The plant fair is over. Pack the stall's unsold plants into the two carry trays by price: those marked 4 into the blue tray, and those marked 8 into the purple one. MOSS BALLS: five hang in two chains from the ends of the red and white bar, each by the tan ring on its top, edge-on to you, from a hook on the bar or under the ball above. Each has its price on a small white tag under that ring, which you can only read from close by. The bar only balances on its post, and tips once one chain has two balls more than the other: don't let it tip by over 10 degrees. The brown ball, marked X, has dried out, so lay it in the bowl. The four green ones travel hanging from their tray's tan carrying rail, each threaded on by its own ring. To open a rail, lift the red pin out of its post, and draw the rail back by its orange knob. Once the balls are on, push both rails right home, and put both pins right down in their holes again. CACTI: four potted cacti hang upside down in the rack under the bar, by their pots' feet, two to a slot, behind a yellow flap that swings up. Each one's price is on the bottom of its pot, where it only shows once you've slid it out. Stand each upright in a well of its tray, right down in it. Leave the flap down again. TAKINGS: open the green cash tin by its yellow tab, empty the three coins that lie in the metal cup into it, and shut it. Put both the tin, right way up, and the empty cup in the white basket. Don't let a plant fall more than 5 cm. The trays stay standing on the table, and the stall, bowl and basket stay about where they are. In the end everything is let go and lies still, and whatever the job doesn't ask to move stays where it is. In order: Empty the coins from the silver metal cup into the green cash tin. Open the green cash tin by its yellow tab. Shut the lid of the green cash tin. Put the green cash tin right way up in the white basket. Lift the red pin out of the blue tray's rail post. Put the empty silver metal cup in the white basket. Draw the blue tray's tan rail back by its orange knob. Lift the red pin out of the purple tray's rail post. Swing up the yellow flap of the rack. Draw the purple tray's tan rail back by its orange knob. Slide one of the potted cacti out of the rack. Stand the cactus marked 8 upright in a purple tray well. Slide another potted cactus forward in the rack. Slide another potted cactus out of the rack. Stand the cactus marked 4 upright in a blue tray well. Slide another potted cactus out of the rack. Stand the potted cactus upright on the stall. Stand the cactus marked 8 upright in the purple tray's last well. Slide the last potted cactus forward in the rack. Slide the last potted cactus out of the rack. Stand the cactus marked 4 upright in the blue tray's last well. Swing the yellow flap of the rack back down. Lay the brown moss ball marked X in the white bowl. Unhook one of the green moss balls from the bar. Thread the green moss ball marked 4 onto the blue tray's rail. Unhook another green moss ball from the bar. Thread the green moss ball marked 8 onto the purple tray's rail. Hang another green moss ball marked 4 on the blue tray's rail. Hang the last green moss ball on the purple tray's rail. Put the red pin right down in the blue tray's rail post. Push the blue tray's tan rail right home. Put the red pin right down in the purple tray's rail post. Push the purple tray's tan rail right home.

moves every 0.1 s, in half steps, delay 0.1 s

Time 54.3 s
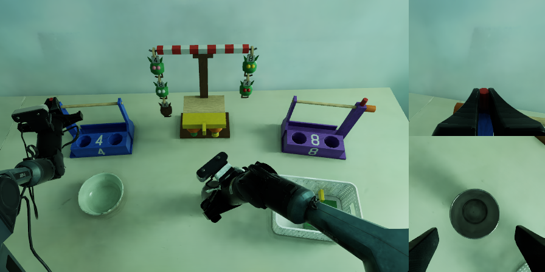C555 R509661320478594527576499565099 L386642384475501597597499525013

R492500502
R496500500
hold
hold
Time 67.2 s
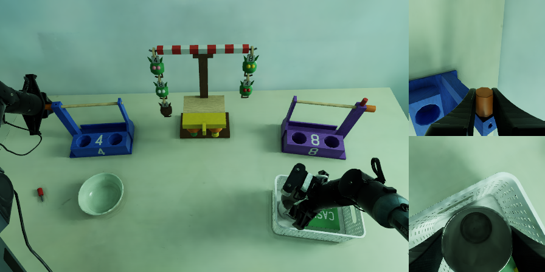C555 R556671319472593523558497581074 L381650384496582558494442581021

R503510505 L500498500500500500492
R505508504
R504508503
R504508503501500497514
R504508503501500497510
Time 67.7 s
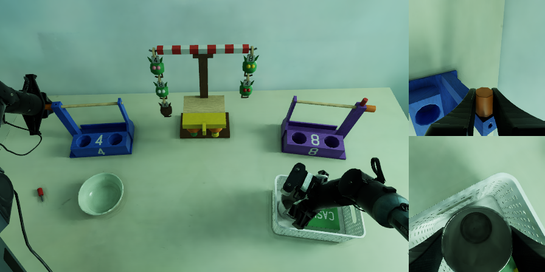C555 R556672319472593523558497581075 L381650384496582558494442581021

R503506501501500497506
hold
R497496495
R498496496
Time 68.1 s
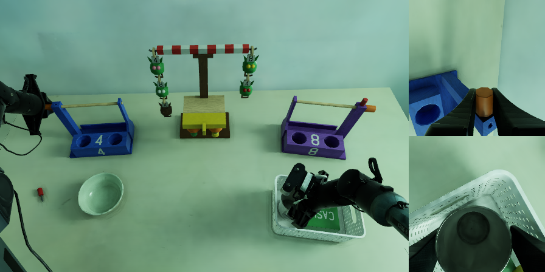C555 R557673320474593524559496581084 L381650384496582558494442581021

R498496496
R498496496
R498496496
R499496498
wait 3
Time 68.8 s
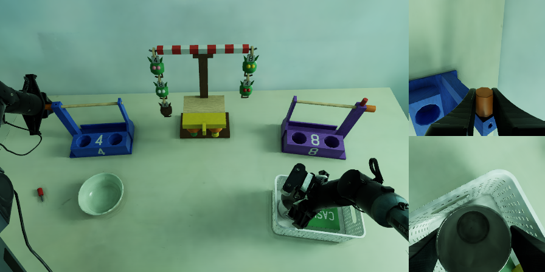C555 R557673320474593524559496581084 L381650384496582558494442581021

hold
R500470500 L486500499
R500440500 L474500498
R498432501 L469500496
R509434504511510499500 L457500496
R520436508521520498500 L444500493499500498490
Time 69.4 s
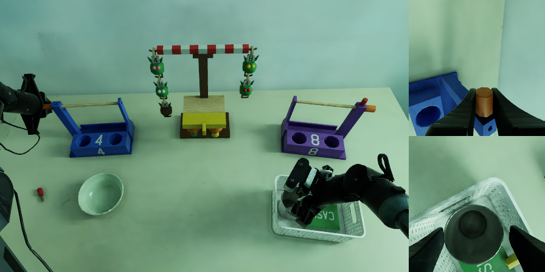C555 R558665320474593525559495581084 L379650384496582557494442582021

R528444510529526498500 L440500494
R532456513532530496500 L439500492
R538464516535532497500 L442500493
R541464521538534498500 L443500492502502499490
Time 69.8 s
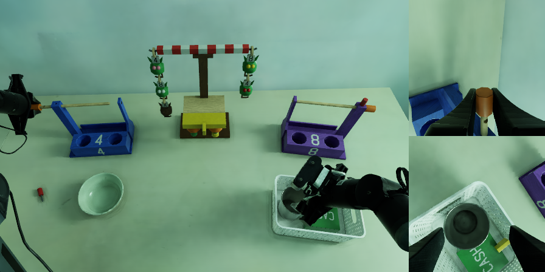C555 R561656320479589541568483572084 L370650384496582557494443582021

R544466527538534500500 L460500494
R546466530539536502500 L479500495
R548466538539536504460 L491500496
R549466542539536504460 L496500497
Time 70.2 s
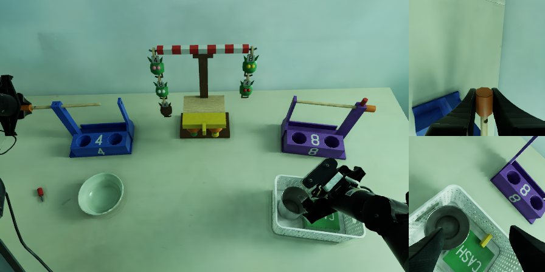C555 R567651322489579560579470554076 L365650383496582557494442582021

R553468549537536505466 L496500497
R553468553536538508485 L496500497
R556472558537538510495 L498500496499500498522
R559478564536540512500 L498500496499500498522
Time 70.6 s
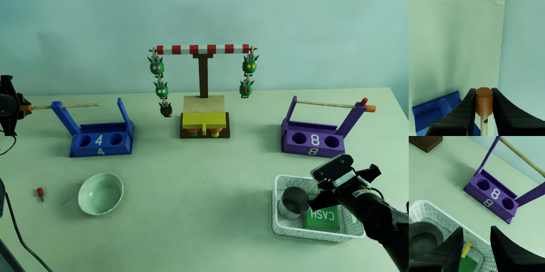C555 R574647329499566575587463533035 L364650383497582558495442582025

R563484566535538515500 L499500498500500500513
R564484568536536517500
R560482570538532516500
R557482569538528516500
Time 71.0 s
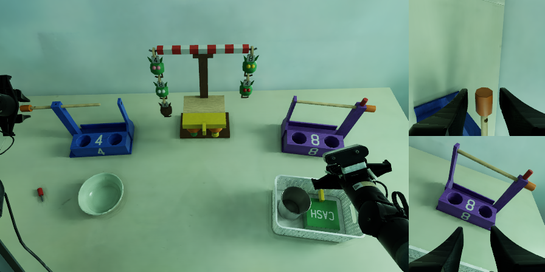C555 R583645338512552585594467507035 L364650383497582557495442582041

R562480569541528517500
R564476573544526519500
R562470574545522517500
R558470571545518517500
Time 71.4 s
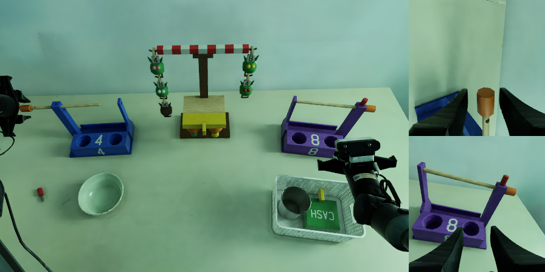C555 R592645348521537591596476487035 L364650382497582557495443582041

R542474548533512512500
R537476544532510510500
R536480542532508508500
R538480541531508511500
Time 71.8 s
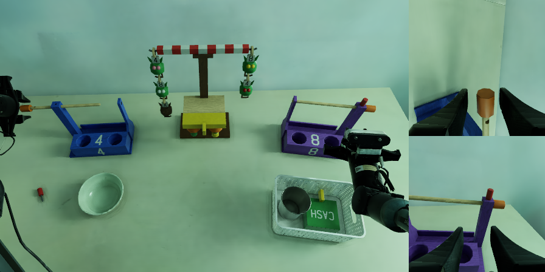C555 R599643356526522594596487477035 L364650383497582557495443582041

R528482531524506507500
R522484524521504505500
R521486523520502503500
R523486522518502504500
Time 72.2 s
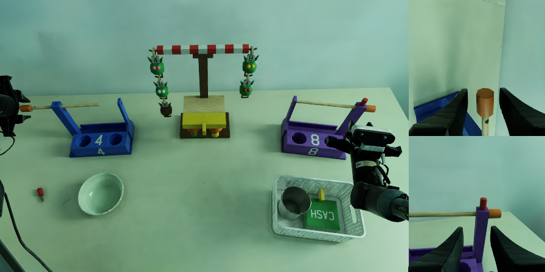C555 R602642361528513595596494473035 L364650383497582557495443582041

R520486521518502504500
R519486519518502504500
R519488519518502504500
R518488517517502502500
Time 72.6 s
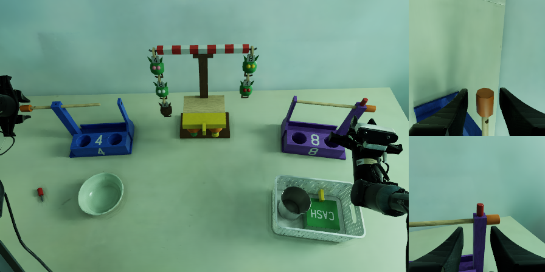C555 R605641363528507596596499472035 L364650383497582557495442582041

R516488514513502502500
R512490510509502500500
R510492506506502499500
R507494505506502499500
